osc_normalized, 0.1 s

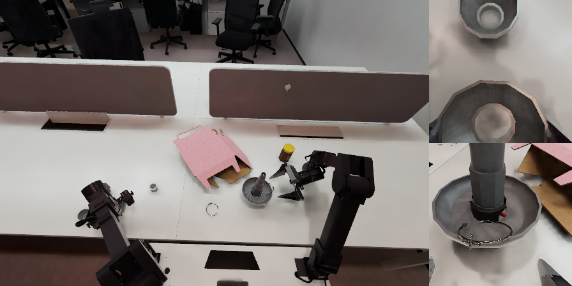R 290 -199 61, -19 91 -36, 98 21 3, 87. L 169 466 62, 31 31 -90, 71 -70 0, 82. Camera -100 75 817, 64 0 -77, 2 -100 2

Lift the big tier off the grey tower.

[0.003, -0.001, -0.002, -0.006, 0.003, -0.001, -1.00, -0.007, 0.009, -0.058, -0.004, 0.003, 0.014, -0.64]
